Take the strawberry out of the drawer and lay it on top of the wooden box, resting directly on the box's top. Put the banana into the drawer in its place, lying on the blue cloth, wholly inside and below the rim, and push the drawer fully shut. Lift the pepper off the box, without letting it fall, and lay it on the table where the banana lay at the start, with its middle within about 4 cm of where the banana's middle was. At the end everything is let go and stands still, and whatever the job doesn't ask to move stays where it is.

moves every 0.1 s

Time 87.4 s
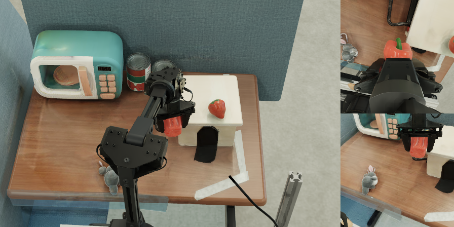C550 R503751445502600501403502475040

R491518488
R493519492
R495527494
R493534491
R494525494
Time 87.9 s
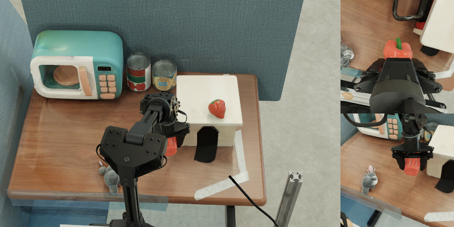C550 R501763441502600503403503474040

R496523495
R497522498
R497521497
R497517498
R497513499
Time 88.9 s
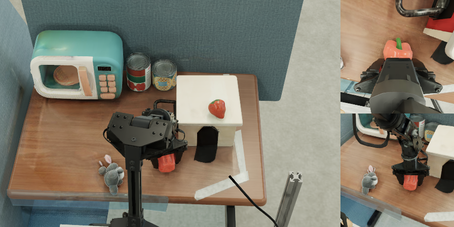C550 R500777441502600503403503474040

R498507500
R498506499
R498503500499500500514
R498501500499500500508
R498501499499499500505
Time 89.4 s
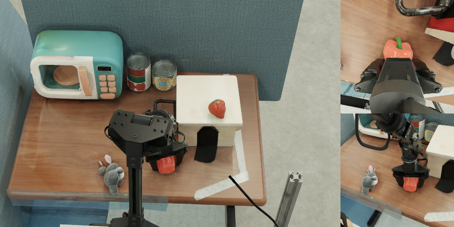C550 R500778441502600502403502474045

R498500500
R498500501
R498500500
hold
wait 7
R501490504
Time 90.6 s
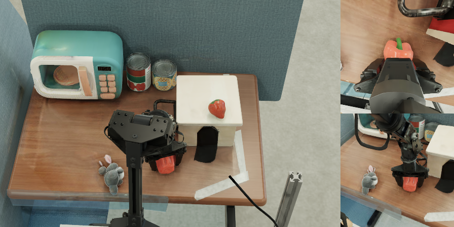C550 R500778440501600501404502474045

R502480508
R501469506
R501460507503501500500
R500459504503501500500
R501461504503500499500
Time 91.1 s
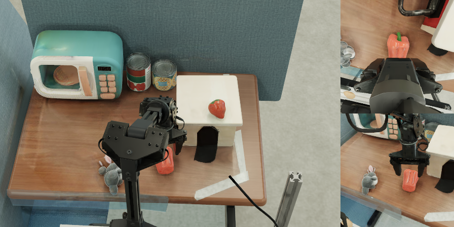C550 R499765440500600497403500474045

R501472504503500499500
R501480504503500499500
R501489502
R501494503
R500496503
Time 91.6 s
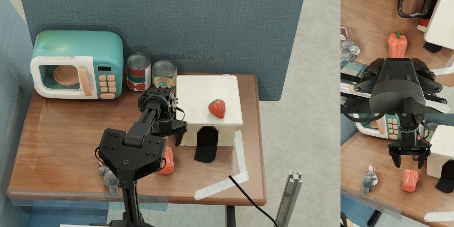C550 R499759441501600499403500474045

R500496502
R500496502
R501496502
R501496502
R501496502
R501497502
R501496502
R500497501
R500498501
R500498501
R500498501
R500498501
R500498501
R500498501
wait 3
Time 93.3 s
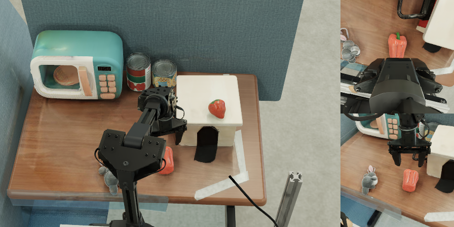C550 R499758441501600500403501475045

hold
hold
hold
hold
hold
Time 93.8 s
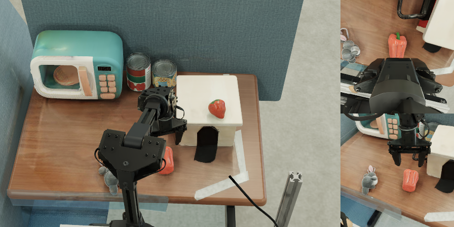C550 R499758441501600500403501475045

hold
hold
hold
hold
hold
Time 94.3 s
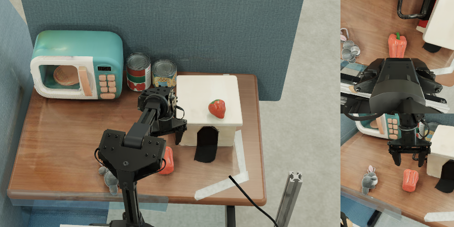C550 R499758441501600500403501475045

done
